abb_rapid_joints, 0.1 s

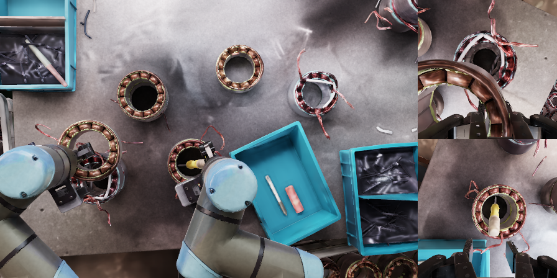R joints 70 -92 106 -104 -91 47, 480 -340 228, 0 0 -100, 91 41 0, 46. L joints 43 -75 88 -103 -90 -72, 502 -28 220, -1 2 -100, -45 90 2, 25. Camera 560 -254 1158, -1 -8 -100, 0 -100 8
T_ROB_R: MoveAbsJ [70.3,-92.5,106.0,-103.9,-90.7,46.8], vmax, fine, tool0;
T_ROB_R: g_MoveTo 45.9;
T_ROB_L: MoveAbsJ [43.3,-74.9,87.7,-102.6,-89.9,-72.4], vmax, fine, tool0;
T_ROB_L: g_MoveTo 25.0;

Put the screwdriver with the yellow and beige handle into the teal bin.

T_ROB_R: MoveAbsJ [74.2,-90.7,103.9,-103.5,-90.7,54.8], vmax, fine, tool0;
T_ROB_L: MoveAbsJ [45.1,-76.5,89.1,-103.2,-90.0,-70.6], vmax, fine, tool0;
T_ROB_L: g_MoveTo 0.0;
